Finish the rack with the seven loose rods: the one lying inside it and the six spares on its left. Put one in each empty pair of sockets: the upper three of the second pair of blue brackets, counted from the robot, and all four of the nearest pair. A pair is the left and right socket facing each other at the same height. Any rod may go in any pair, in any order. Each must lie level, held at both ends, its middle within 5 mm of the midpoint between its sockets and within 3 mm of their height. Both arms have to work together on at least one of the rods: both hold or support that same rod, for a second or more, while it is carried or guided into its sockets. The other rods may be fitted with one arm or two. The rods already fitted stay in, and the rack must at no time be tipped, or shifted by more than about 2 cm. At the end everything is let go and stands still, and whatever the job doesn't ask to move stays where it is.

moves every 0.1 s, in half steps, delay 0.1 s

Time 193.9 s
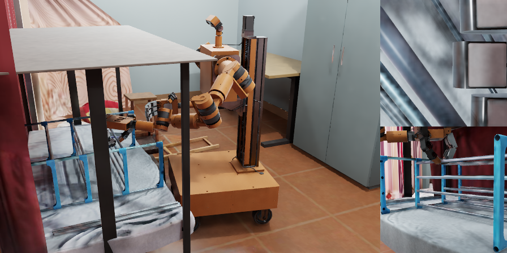C520 R457688863523488403556420523114e579656926 L404686696507600505415509448013e527632633 E500543

L500500500500500500507
hold
hold
hold
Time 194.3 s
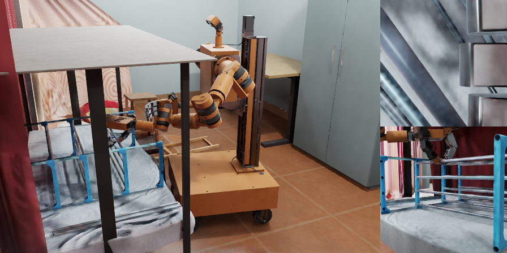C520 R457688863523488403556420523114e579656926 L404686696507600505415509448018e527632633 E500543

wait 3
L500500500500500500507
L500500498500500500507
hold
hold
